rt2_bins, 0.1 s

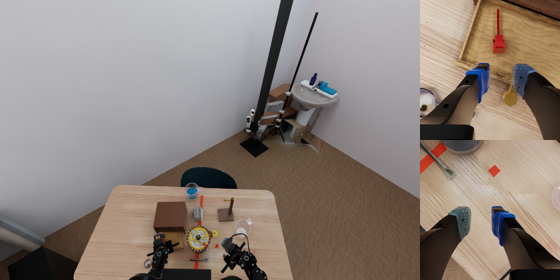R 194 -158 145, 35 35 -87, 73 -69 2, 24. L 250 187 54, 48 20 -85, 37 -93 -1, 26. Camera -54 -70 1204, 71 1 -71, 2 -100 1

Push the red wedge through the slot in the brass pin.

0 128 128 128 128 128 128 190 128 128 128 128 128 128 187
